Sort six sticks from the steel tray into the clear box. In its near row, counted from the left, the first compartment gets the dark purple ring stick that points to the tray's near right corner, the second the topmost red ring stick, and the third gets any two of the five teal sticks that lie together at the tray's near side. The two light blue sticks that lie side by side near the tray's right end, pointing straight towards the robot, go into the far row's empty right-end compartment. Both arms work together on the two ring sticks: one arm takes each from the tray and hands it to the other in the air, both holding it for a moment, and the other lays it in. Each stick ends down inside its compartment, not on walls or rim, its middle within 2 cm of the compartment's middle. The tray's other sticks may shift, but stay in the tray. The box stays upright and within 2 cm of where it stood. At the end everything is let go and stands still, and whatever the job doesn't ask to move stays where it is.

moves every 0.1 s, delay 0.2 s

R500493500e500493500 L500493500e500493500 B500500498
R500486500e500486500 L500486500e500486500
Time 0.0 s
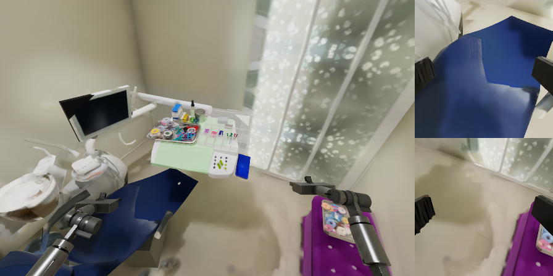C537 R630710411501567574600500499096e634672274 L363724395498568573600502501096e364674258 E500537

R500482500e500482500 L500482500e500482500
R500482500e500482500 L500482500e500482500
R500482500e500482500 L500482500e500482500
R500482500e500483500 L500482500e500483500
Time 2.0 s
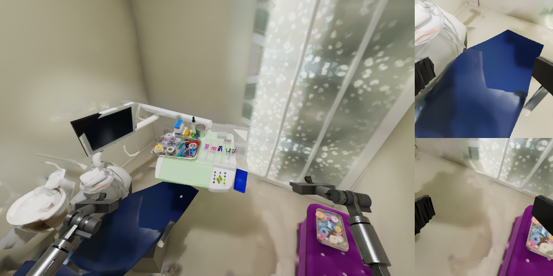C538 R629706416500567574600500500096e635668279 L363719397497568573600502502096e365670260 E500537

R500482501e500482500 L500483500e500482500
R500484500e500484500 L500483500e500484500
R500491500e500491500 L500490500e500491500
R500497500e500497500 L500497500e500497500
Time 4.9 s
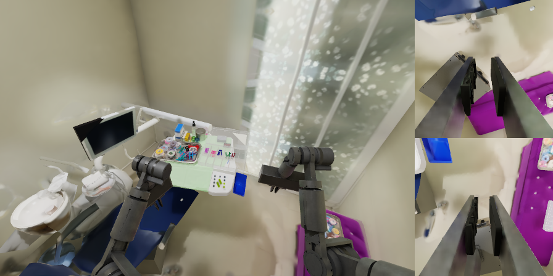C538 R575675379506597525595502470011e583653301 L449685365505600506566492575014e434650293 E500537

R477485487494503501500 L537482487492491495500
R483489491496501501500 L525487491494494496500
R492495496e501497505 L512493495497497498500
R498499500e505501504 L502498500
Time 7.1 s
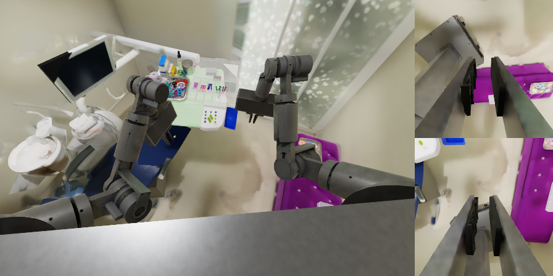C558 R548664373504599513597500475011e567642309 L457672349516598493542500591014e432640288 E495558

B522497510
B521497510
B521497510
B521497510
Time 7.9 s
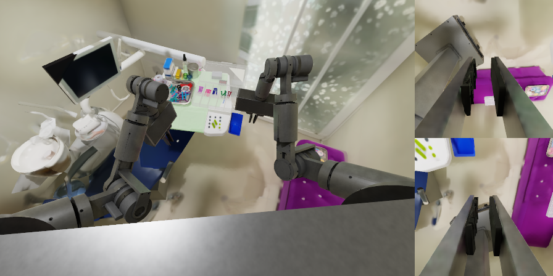C558 R545660375504599513597500475011e564639310 L455668351516598493542500591014e429636290 E495558

B522497511
B521497511
B521497510
B521497510
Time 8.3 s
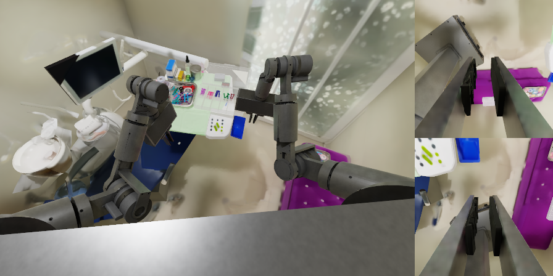C558 R550664374504599513597500474011e569643309 L459672350516598493542500591014e434640290 E495558

B521497510
B521497510
B522498510
B522498510
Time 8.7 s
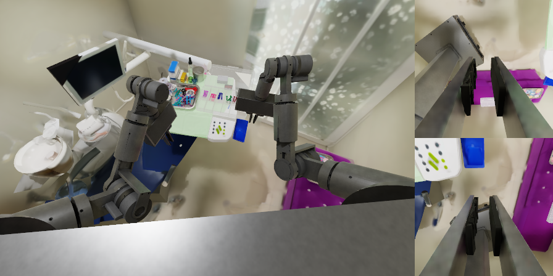C558 R545656371504599513596500473011e562635306 L454665348516598493544500590014e427633289 E495558

B522498510
B522498510
B521498510
B521498510
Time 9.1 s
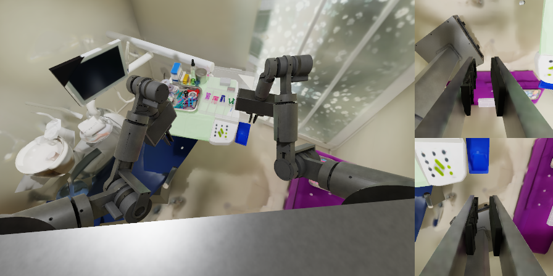C558 R548661373504599513597500474011e567640309 L458669350516598493543500590014e432637290 E495558

B521498510
B521498510
B522499510
B522499510
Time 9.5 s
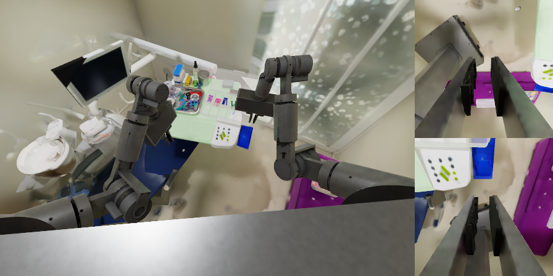C558 R550662373504599513597500474011e568641308 L459671349516598493543500590014e433639289 E495558

B522499510
B522499511
B522499510
B522500510
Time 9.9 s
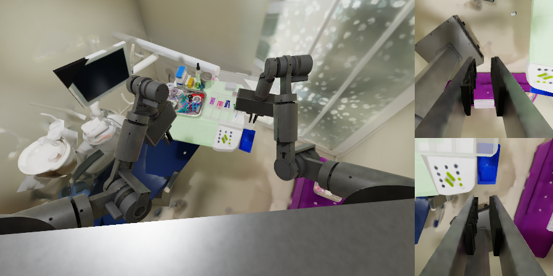C558 R546660372504599513596500473011e564639307 L455668349516598493544500590014e429636290 E495558

B522500510
B522500510
B522500510
B521500511
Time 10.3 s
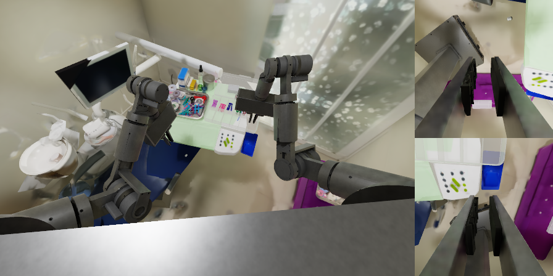C558 R549663373504599513596500474011e567641308 L458671349516598493543500590014e432639289 E495558

B521500510
B521500510
B522500510
B522500510
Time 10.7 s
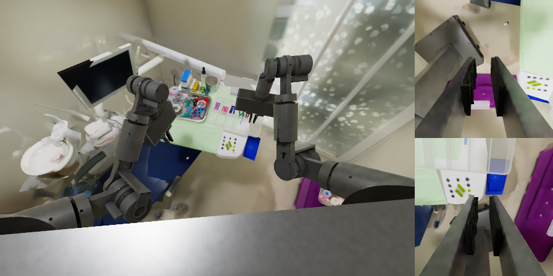C557 R552659375504599513596500474011e570638310 L461667352516598493543500590014e435635292 E495558

B522500510
B522500510
B522500510
B522500511
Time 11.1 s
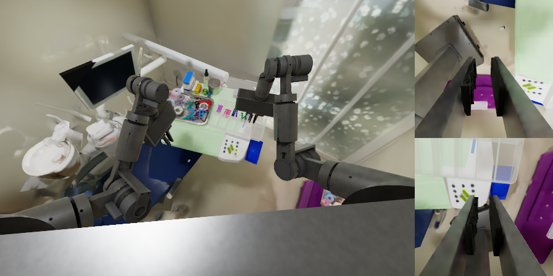C558 R549660373504599513597500474011e567639308 L458668350516598493543500590014e432636289 E495558

B522500511
B522500510
B522499510
B522499510
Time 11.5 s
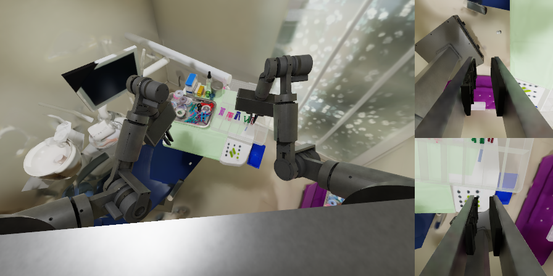C558 R546661376504599513597500474011e564640312 L455669353516598493543500590014e429637293 E495558

B522499510
B522500510
B522500510
B522500510
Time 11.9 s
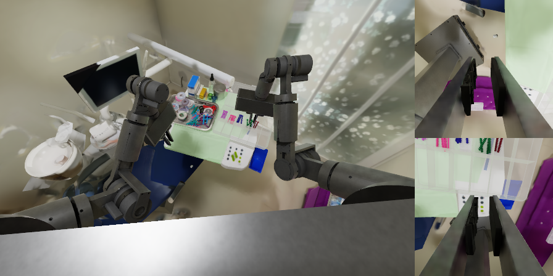C559 R549663372504599513596500473011e566641307 L458671349516598493543500590014e431639289 E495558

B521500510
B521500510
B521500510
B522500510
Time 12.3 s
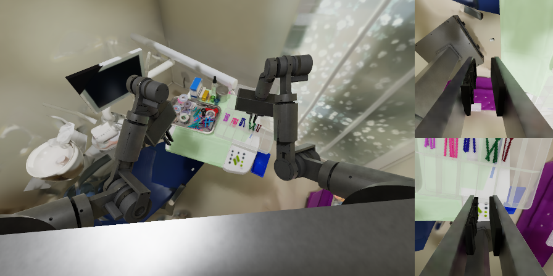C558 R542659374504599513597500474011e561638310 L452668350516598493542500591014e426635290 E495558

B522500510
B522499510
B522499511
B522499511
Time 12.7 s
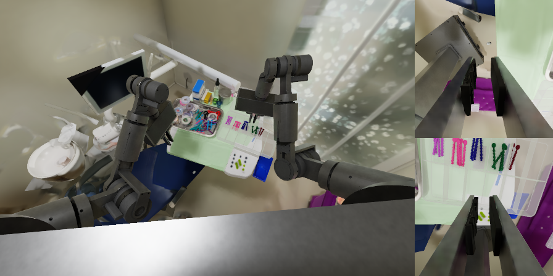C558 R547661377504599513596500473011e565640312 L456670354516598493543500590014e430637294 E495558

B522500510
B522500510
B522500510
B522500510
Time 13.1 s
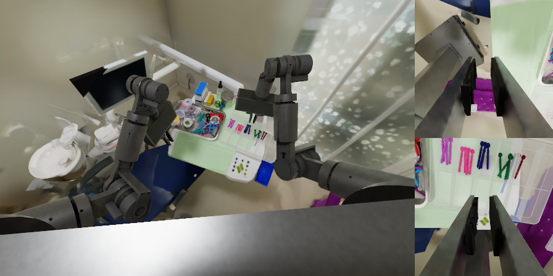C558 R548661374504599513596500473011e566640309 L457669351516598493543500590014e431637291 E495558

B522500510
B522500510
B522499510
B522499510
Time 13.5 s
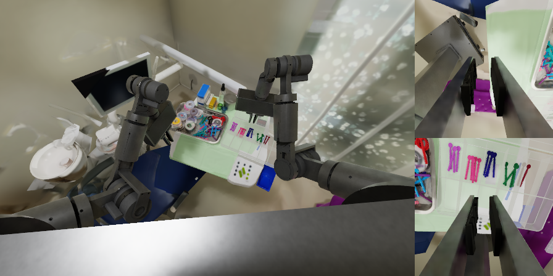C558 R551662374504599513596500473011e569640309 L460670351516598493544500590014e433638291 E495558

B522499510
B522500510
B522500510
B522500510
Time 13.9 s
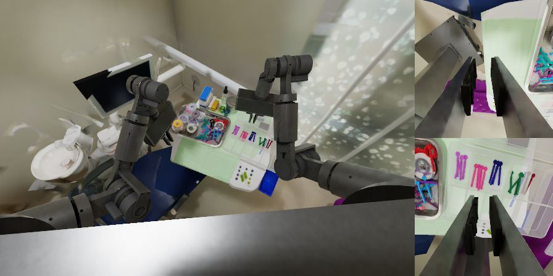C558 R549659375504599513597500474011e567638311 L458668351516598493543500590014e433635291 E495558

B522500510
B517500508
B512500505
B507500503
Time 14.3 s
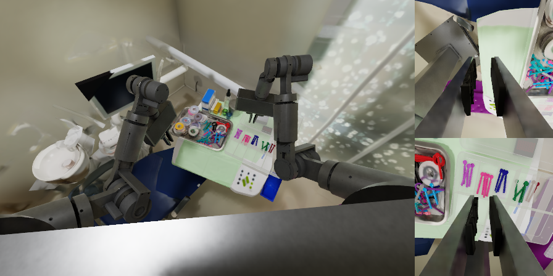C558 R548662374504599513597500474011e567640309 L457670350516598493543500590014e432638290 E495558

hold
hold
hold
hold
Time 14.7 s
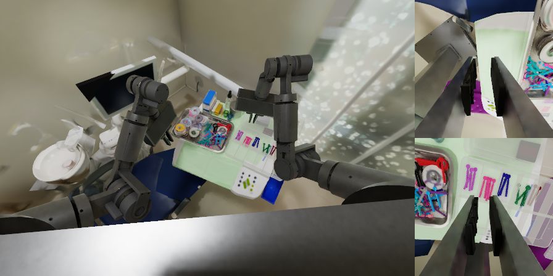C558 R541659372504599513596500474011e559637306 L451667348516598493543500590014e424635288 E495558

R493505498
R486510497499500501500
R475518495497499501500
R467525494497499501500
R462529493496499501500e495499494
R460531492496498501500e497498499
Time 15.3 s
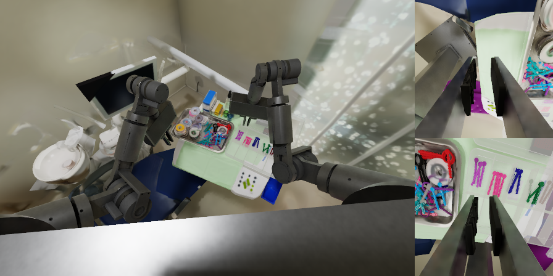C558 R532666370503599511597500474011e556637304 L451667348516598493543500590014e424635288 E495558

R461530494496498501500
R460530492496499501500
R461528492496499501500
R463527493496498501500e495491508
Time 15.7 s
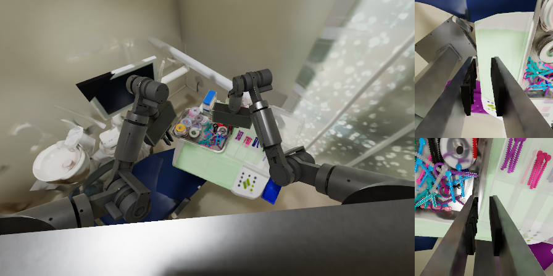C558 R516679368501600506597500476011e554635302 L451667348516598493543500590014e424635288 E495558

R473519495497499500500e499493511
R484513498
R492506499
R498501499
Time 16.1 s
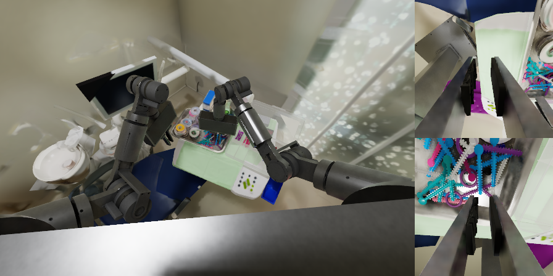C558 R503689366500600501597500477011e551632304 L451667348516598493543500590014e424635288 E495558

hold
hold
R501503504501499500500
R502506508503499500500
R504512514507499499500
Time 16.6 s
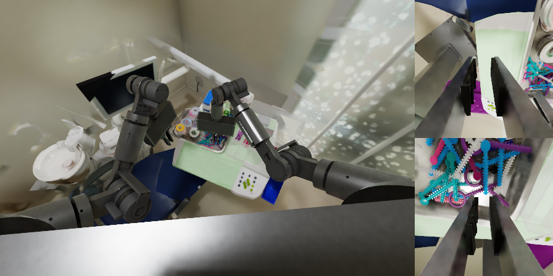C558 R501690366500600501597500478011e551632304 L451667348516598493543500590014e424635288 E495558

R505516519509499498500
R505516514506499498500e511508504
R504515508504500499500e511507505
R503511505
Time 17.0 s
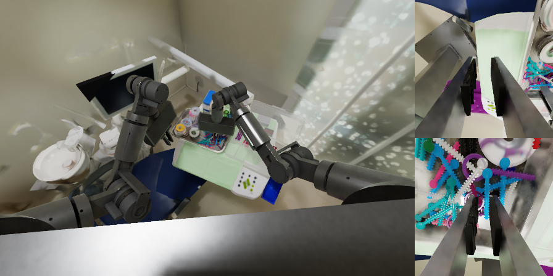C558 R503695372502599511598501479011e553634304 L451667348516598493543500590014e424635288 E495558

R501509500
R500504500
hold
hold
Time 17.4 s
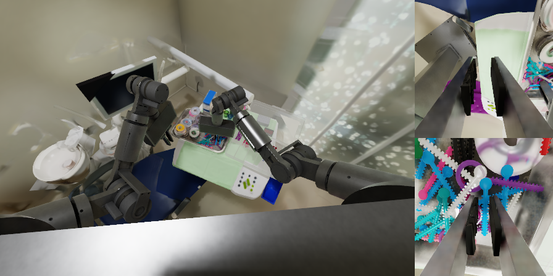C558 R503700374502599514598501479011e556636305 L451667348516598493543500590014e424635288 E495558

hold
hold
R500501500
hold
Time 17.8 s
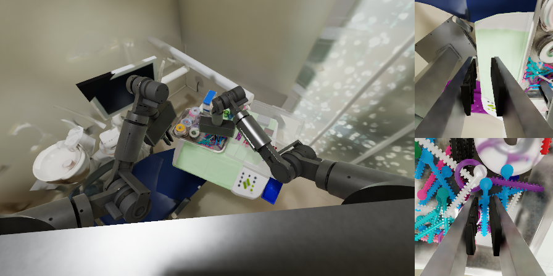C558 R504700374502599514598501479011e556636305 L451667348516598493543500590014e424635288 E495558

hold
hold
hold
hold
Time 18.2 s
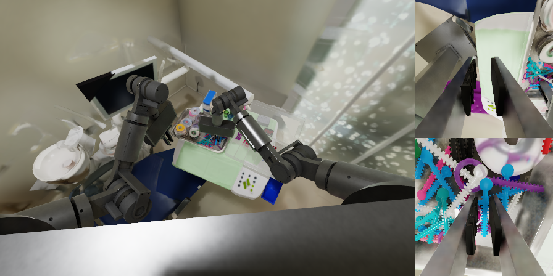C558 R503700374502599514598501479011e556636305 L451667348516598493543500590014e424635288 E495558

R500500500500500500495
R500500500500500500495
R500500500500500500495
hold
R500500500500500500495
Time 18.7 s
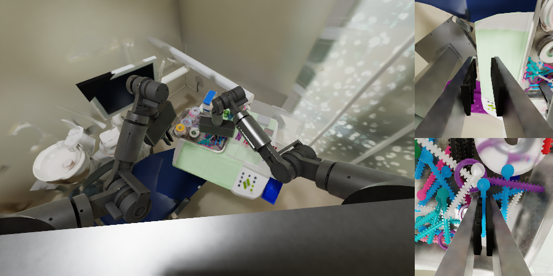C558 R503700374502599514598501479005e556636305 L451667348516598493543500590014e424635288 E495558

R500500500500500500495
R500500500500500500508
hold
hold
R500500500500500500508
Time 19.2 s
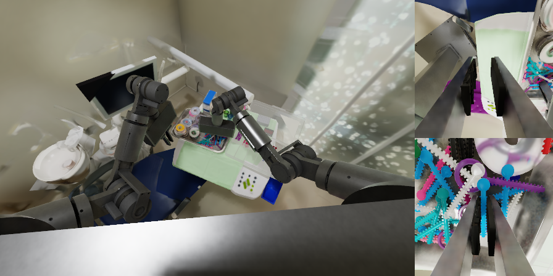C558 R503700374502599514598501479005e556636305 L451667348516598493543500590014e424635288 E495558

hold
hold
hold
R500491500
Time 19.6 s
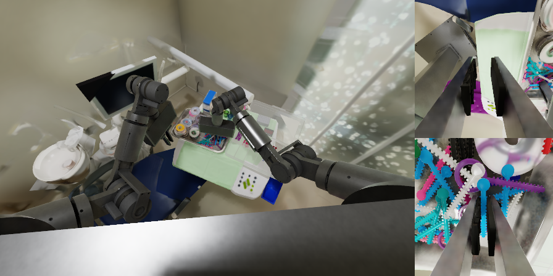C558 R503700374502599514598501479006e556636305 L451667348516598493543500590014e424635288 E495558

R500482500
R516476497500501500500
R532474492499503500500
R551484487499505500500
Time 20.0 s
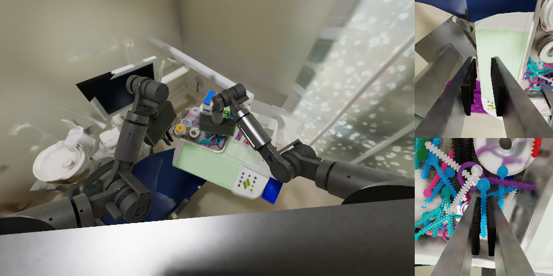C558 R505695373502599513598500479006e556637305 L450667348516598493543500590014e424635288 E495558

R564492484499506501500e539532487
R568497482499506501500e543531487
R569498483499506500500
R569501482498507500500
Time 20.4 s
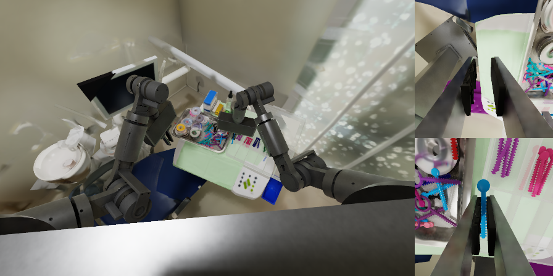C558 R531688366502599511595501470006e570648299 L451667348516598493543500590014e424635288 E495558

R569503483499507500500
R569504483499506500500
R569504482498506500500
R567504482499507500500
